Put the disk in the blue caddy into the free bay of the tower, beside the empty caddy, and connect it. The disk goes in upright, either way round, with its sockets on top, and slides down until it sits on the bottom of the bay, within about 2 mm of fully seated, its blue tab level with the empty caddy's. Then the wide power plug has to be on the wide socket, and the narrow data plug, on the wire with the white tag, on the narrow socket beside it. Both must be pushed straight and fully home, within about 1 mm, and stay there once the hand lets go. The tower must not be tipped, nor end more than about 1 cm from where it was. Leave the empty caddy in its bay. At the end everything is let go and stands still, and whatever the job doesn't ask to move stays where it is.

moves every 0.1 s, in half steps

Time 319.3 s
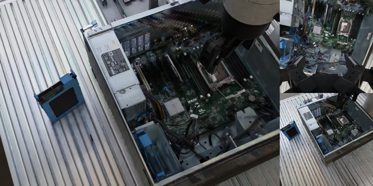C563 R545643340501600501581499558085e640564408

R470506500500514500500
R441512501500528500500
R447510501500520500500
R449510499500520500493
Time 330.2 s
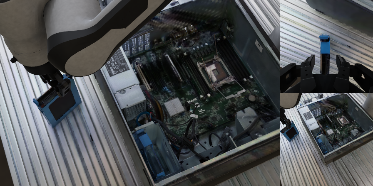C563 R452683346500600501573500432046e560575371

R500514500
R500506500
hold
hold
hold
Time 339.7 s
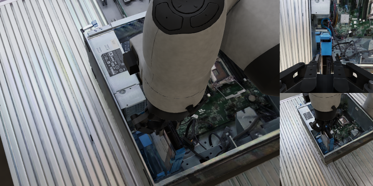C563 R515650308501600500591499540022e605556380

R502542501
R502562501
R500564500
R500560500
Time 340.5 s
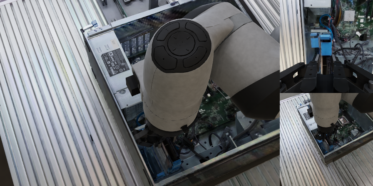C563 R515670308501600500591499540022e599557376

R500540500
R500528500
R500518500
R500512500
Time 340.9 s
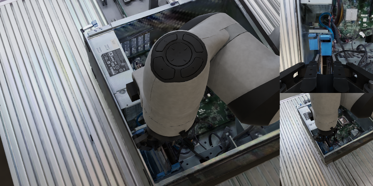C563 R515675308501600500591499540022e596558375

R502520501
R500520500
R500516500
R500514500
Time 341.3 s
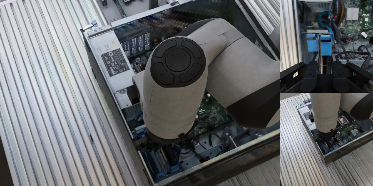C563 R515678308501600500591499540022e595558374

R500516500
R500514500
R500508500
R502502501
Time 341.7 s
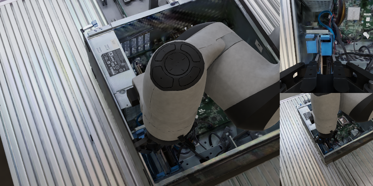C563 R515680308501600500591499540022e594558373

R502500501
hold
R500500500502498501514
R500500500502498501507
R500500500500500500507
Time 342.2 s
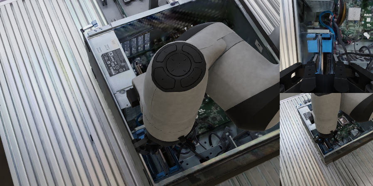C563 R514679307500600500591500541030e594558374

R501504503
R503502503
R499492502
R498466499499496502500
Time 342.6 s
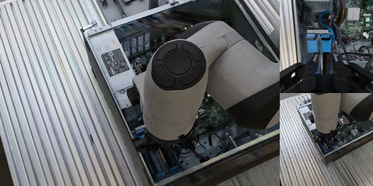C563 R514678308500600500591500541029e595558374

R500444500499492502500
R502446501497478503500
R504464501497468503500
R504480501494466504500
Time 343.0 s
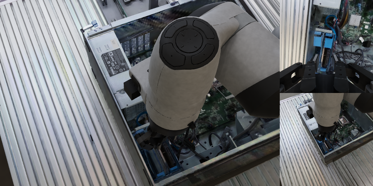C563 R514669308497600498582503557029e601557378

R501476503494466506500
R506470508492466506500
R509472511492466504500
R509480516493466502500
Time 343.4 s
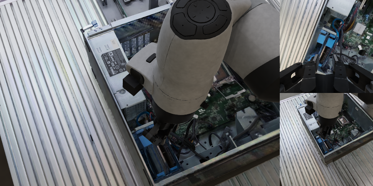C563 R515663309495600492565509576029e607556382

R511484518492466504500
R515490524490464503500
R517492525490464503500
R516496527491466501500
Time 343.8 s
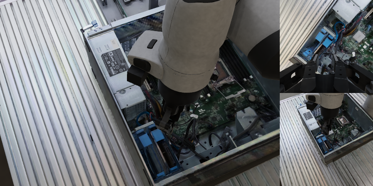C563 R518660314495599485543515589029e612555387

R515498524491466501500
R516500527491466501500
R516500527491466501500
R517500525492464499500
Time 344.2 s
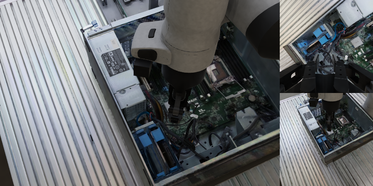C563 R521660320499598479518521596029e616556392

R517500525490464499500
R514498526491466497500
R516498527491466497500
R517502525492466497500
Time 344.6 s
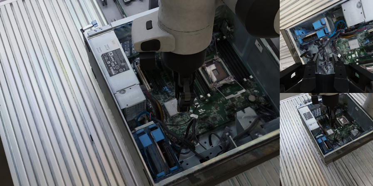C563 R524659326506596474493527596029e617556396

R517506523491466497500
R515518512494478498500
R508522501496490499500
R505524493
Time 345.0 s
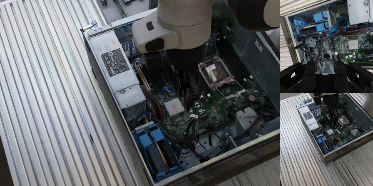C563 R526663328511595472480530593029e616556398

R504520495498496499500
R501516498
R503514497
R503516497500496500500
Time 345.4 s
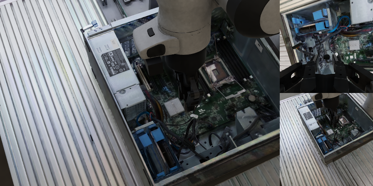C563 R527666327512595471478531593029e615556397

R503516497
R501510498
R499506497
hold
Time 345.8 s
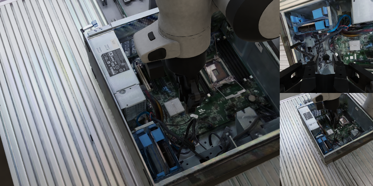C563 R527667327512595472477531592029e614556397

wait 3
R500504500
R500502500500500500471
R500502500500500500471
R500500500500500500475
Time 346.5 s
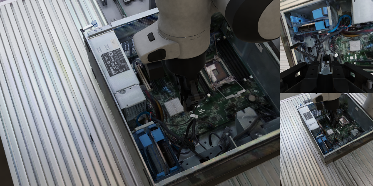C563 R527668327512595471477531592014e614556396

R500500500500500500484
R500500500500500500488
R500500500500500500488
R491504484508494503488
R482506466516490508490
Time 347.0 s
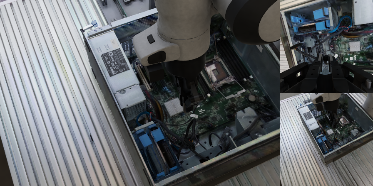C563 R526668325512596475474528593012e612556395

R473510448524488510490
R472510446525486513490
R481504474514492507490
R484502478513494506490
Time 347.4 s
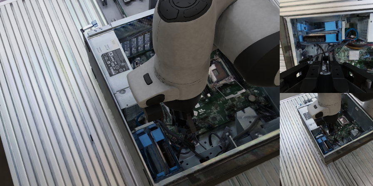C563 R522670316507599488465513593012e605556385

R484504480514492509490
R482506466518492510490
R489506477509496505490
R489504490504498501490
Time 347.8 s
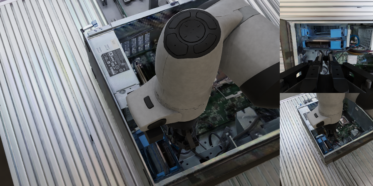C563 R520671312502600497460504592012e601556381

R490502492504498501490
R491506482
R491506482503500503490
R492504487503500503490
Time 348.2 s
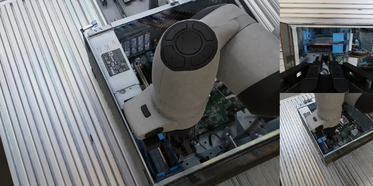C563 R518673309502600499459502591012e599557378

R491502489
R492504487503498503490
R493502491
R496500494
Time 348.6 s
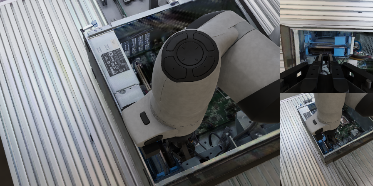C563 R517673307500600500458500591012e598557377

hold
hold
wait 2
R498504499
R496510499
